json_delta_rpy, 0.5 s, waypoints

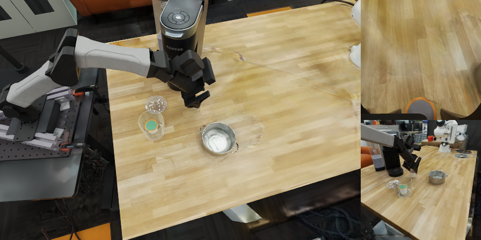R 628 42 48, 64 5 -77, 7 -100 0, 65. Camera 542 -358 664, 3 45 -89, 100 -7 -1

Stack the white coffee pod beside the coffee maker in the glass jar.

{"arm": {"position": {"x": 0.0, "y": 0.3, "z": 1.8}, "rotation": {"roll": -0.3, "pitch": 0.3, "yaw": -0.7}, "grip": 0.63}}
